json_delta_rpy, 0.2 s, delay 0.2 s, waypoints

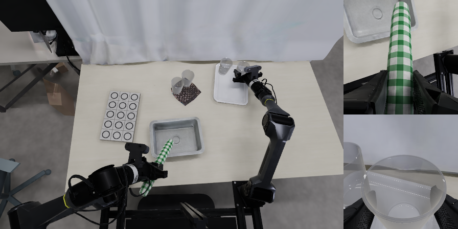R 645 -357 55, 89 22 -40, 24 -97 0, 64. L 87 103 285, 24 -49 -84, -19 -87 45, 32. Camera 11 59 981, 36 -2 -93, 0 -100 2

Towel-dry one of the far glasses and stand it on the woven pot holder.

{"right": {"position": {"x": -11.2, "y": 0.9, "z": 21.7}, "rotation": {"roll": -0.8, "pitch": 1.2, "yaw": 0.0}, "grip": 0.23}, "left": {"position": {"x": 0.0, "y": 0.1, "z": 0.4}, "rotation": {"roll": 0.0, "pitch": 0.2, "yaw": 0.2}, "grip": 0.00}}
